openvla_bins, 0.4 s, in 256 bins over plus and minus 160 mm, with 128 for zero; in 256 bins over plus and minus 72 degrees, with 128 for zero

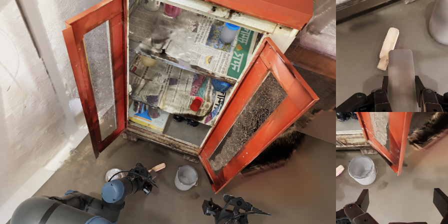R 196 335 908, 10 -5 99, 94 34 -7, 87. L -98 318 1199, 35 9 93, 68 66 -32, 35. Camera 1254, 13 -54 -83

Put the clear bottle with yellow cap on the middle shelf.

128 128 128 128 128 128 255 133 112 104 128 128 127 0
